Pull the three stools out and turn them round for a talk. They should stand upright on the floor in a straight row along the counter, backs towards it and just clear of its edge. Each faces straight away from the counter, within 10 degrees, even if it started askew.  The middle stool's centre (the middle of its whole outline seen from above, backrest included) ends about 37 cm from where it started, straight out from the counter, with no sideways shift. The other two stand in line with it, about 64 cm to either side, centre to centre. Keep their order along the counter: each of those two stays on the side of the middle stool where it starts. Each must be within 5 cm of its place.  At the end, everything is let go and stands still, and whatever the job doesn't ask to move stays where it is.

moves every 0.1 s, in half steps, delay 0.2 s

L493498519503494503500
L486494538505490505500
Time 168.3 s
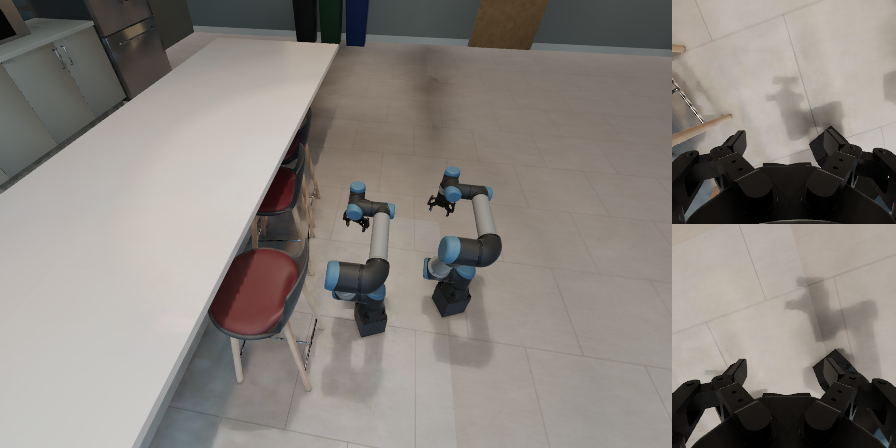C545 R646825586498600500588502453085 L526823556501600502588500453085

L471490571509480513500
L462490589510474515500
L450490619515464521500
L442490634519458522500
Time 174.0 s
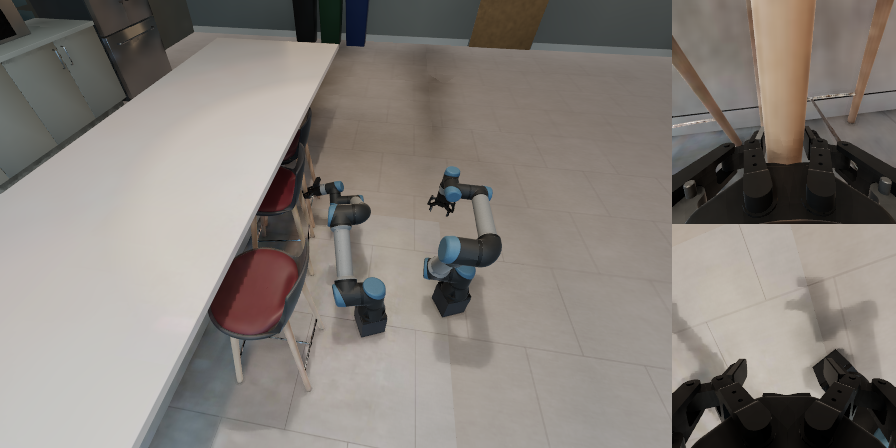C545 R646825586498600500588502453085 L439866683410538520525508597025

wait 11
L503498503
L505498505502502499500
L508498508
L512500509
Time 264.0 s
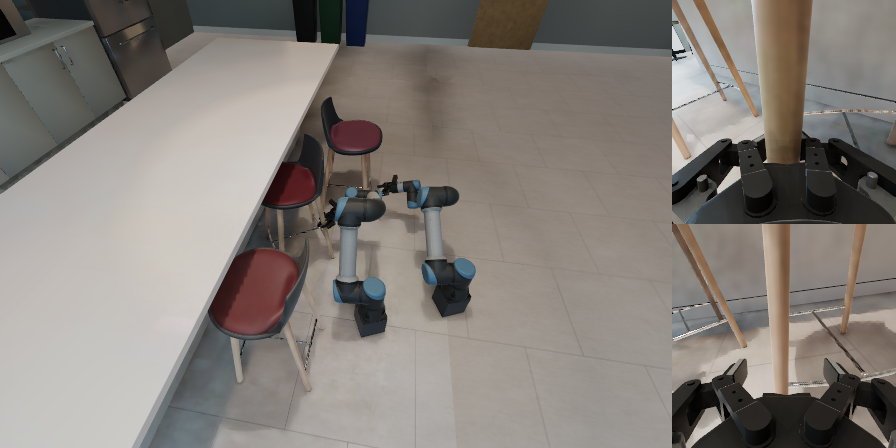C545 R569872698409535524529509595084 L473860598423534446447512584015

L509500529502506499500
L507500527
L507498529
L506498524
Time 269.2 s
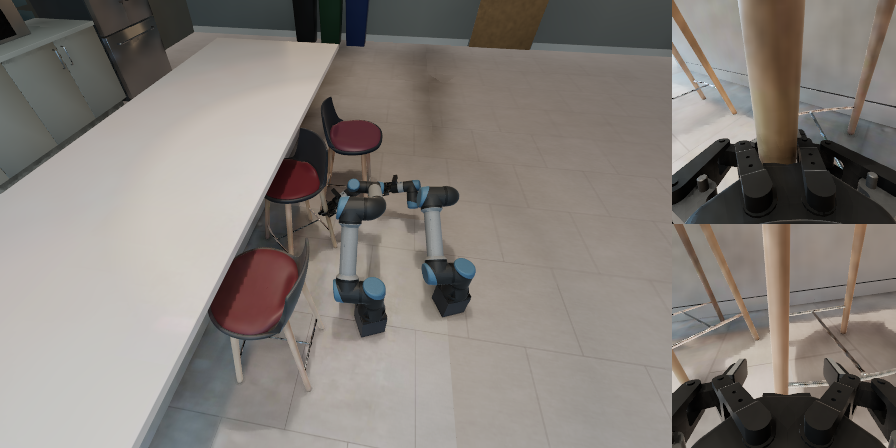C545 R569872698409535524529509595084 L474856621418536455455508589015

L498500524
L497500528502502501500
L496502524
L494502521502504501500
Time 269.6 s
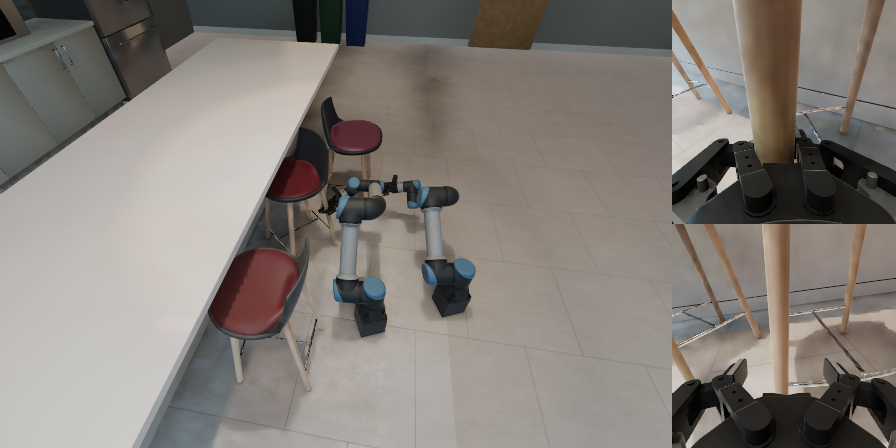C545 R569872698409535524529509595084 L474855626418537457456507590015

L495502526
L494502521
L494502523500502500500
L493502525
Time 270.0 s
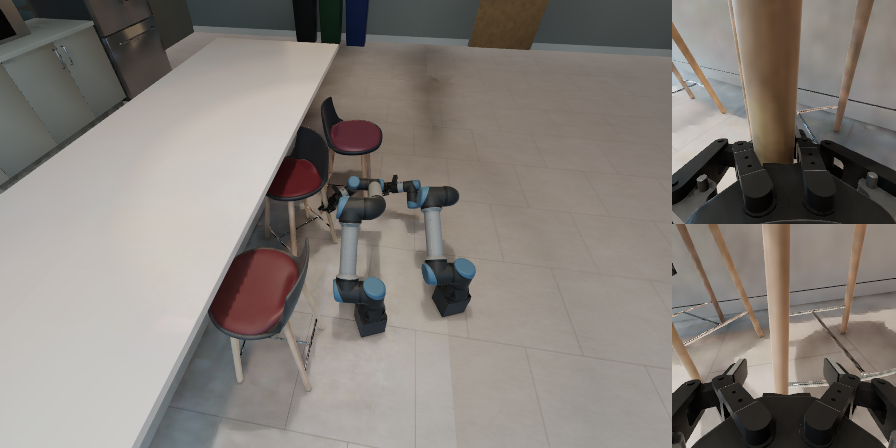C545 R569872698409535524529509595084 L474855630417537459458506591015

L492500521
L492502521502502501500
L492500523502504501500
L491502533
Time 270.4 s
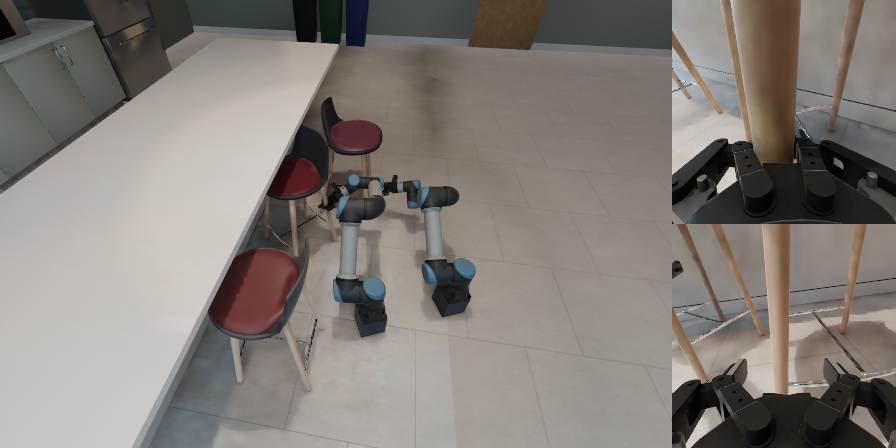C545 R569872698409535524529509595084 L473854634416538460459506591015

L491502533500504500500
L489502532502504501500
L490502530502506501500
L489502532
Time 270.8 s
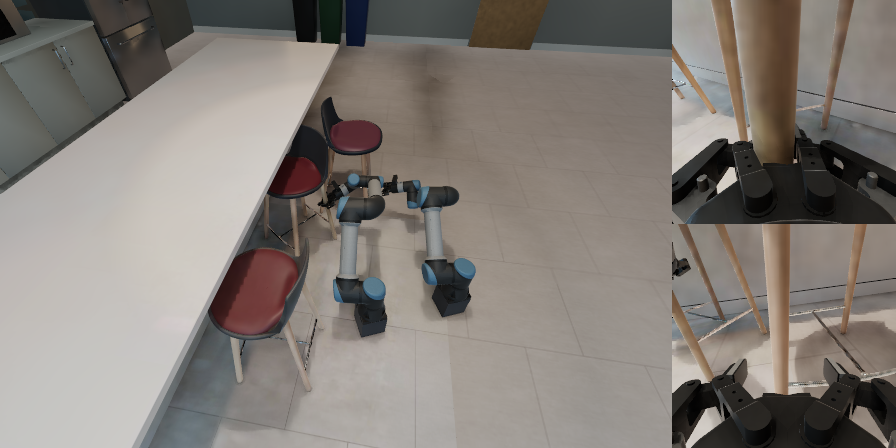C545 R569872698409535524529509595084 L473854640415538463462505592015

L489504532500504500500
L492504523
L491506520502504501500
L491504525
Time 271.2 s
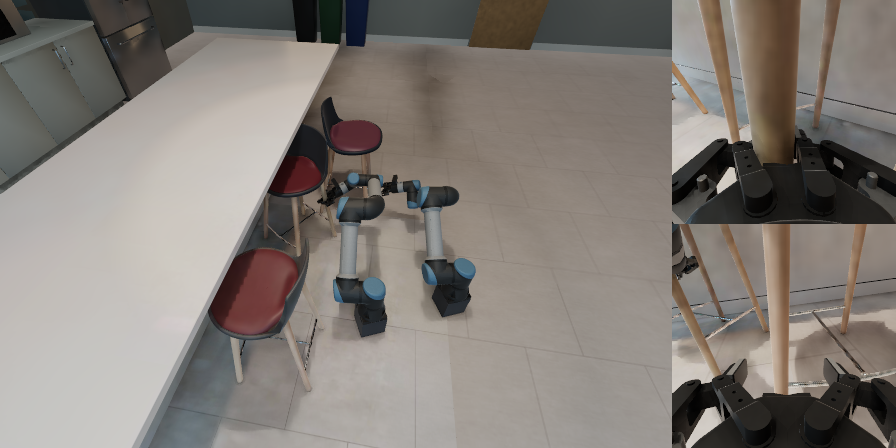C545 R569872698409535524529509595084 L472853645414538466465504594015

L491504520
L491504520499502502500
L490504522500506500500
L491502520
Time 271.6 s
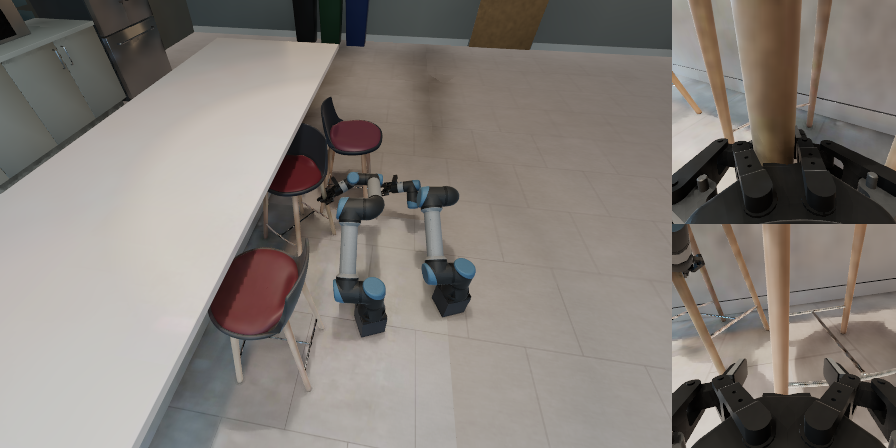C545 R569872698409535524529509595084 L471853649413539468466502594015

L491504520500504500500
L490502524501502502500
L488502530501504502500
L490502530502506501500
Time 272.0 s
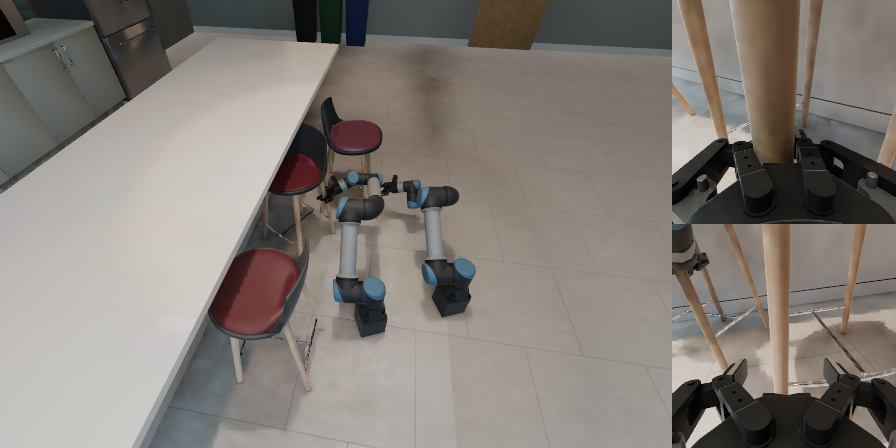C545 R569872698409535524529509595084 L470853653412539471470502595015

L488502530502506501500
L489504532502506501500
L488504530502506501500
L490504529
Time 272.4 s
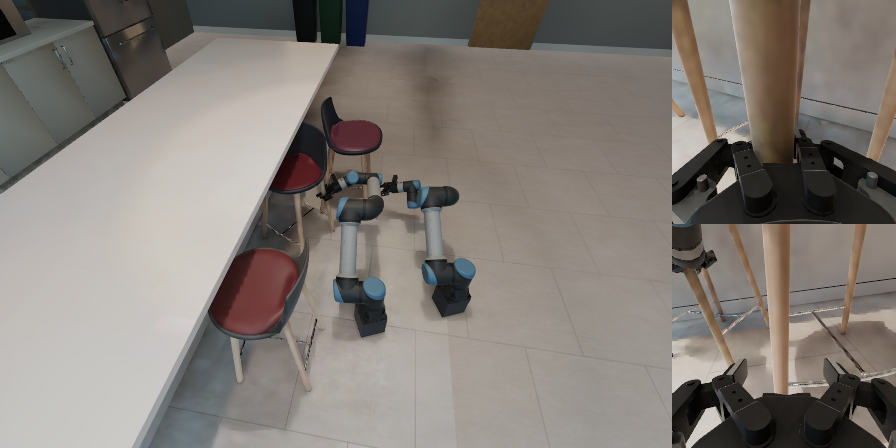C545 R569872698409535524529509595084 L469852659411538475473500596015

L492504516
L492506516499502502500
L492504516499504502500
L491504518
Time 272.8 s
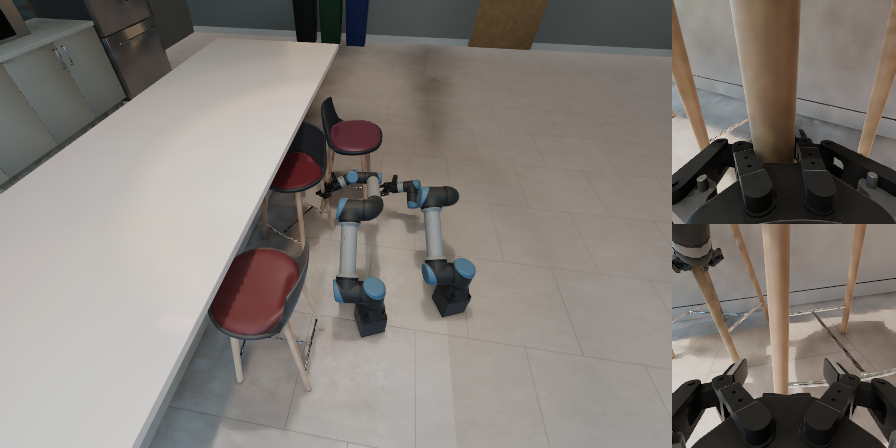C545 R569872698409535524529509595084 L468851664410539478476499597015

L492504516502504501500
L492504514
L492504514500504500500
L492502514
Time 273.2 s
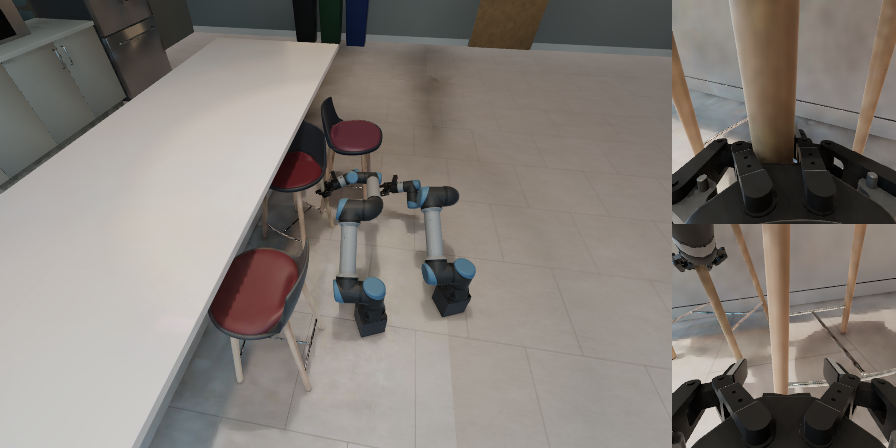C545 R569872698409535524529509595084 L468851667410538481479498598015

L492502514500504500500
L493502513
L491502510
L494502509500502500500
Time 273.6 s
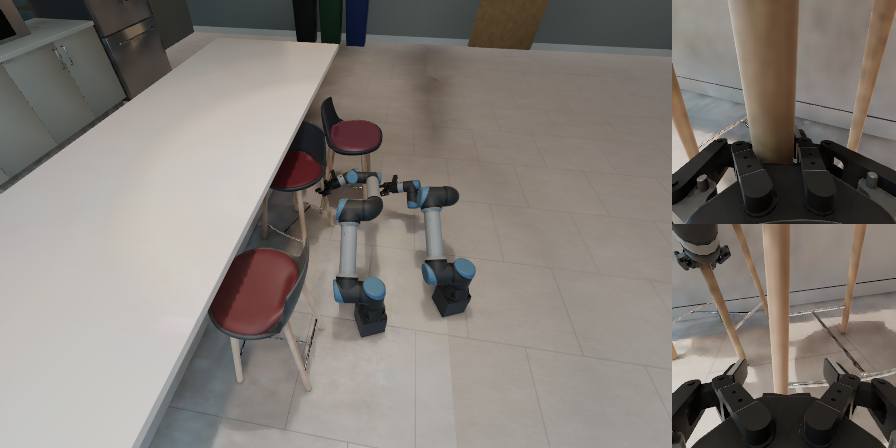C545 R569872698409535524529509595084 L467850670409538483481498598015

L492502508
L494502507
L494500507
L495502505500502500500
